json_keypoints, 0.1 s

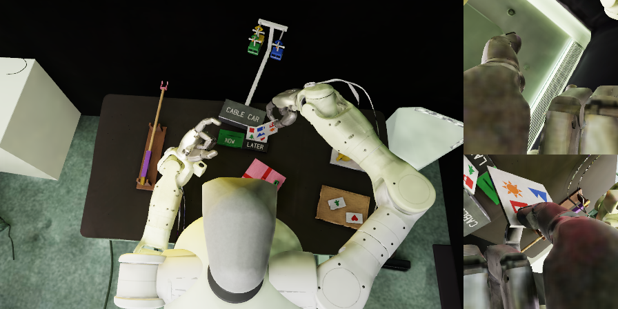R 502 -102 268, -30 33 -90, -94 -27 21, 1, tips -26 -92 191, -23 -96 191, -16 -76 100, 4 -80 92, 22 -87 79. L 396 71 362, -23 -84 49, 96 -10 27, 74, tips -45 64 199, -44 151 197, -12 79 98, 5 80 91, 25 86 80. Camera 5 4 1310, 34 2 -94, 4 -100 -1
{"right": {"points": [538.2, -141.7, 375.4, 511.8, -99.4, 265.8, 492.5, -105.0, 270.2], "thumb": [-25.9, -92.2, 190.9], "index": [-23.4, -96.3, 191.1], "middle": [-15.5, -75.7, 99.5], "ring": [3.7, -80.3, 92.4], "little": [22.0, -87.3, 79.1]}, "left": {"points": [423.8, 171.5, 302.7, 440.8, 65.9, 374.7, 350.8, 75.7, 348.8], "thumb": [-44.8, 64.1, 198.8], "index": [-43.9, 151.5, 197.4], "middle": [-12.3, 79.2, 97.6], "ring": [5.3, 80.2, 91.2], "little": [24.5, 85.6, 80.3]}}

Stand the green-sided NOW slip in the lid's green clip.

{"right": {"points": [533.7, -142.8, 372.1, 507.6, -101.0, 262.3, 488.9, -106.8, 266.3], "thumb": [-26.0, -91.9, 191.1], "index": [-23.4, -96.4, 191.2], "middle": [-15.5, -75.6, 99.6]}, "left": {"points": [424.0, 171.5, 302.5, 441.8, 65.7, 374.7, 349.9, 75.9, 348.3], "thumb": [-44.7, 64.3, 198.9], "index": [-43.6, 150.9, 197.5]}}
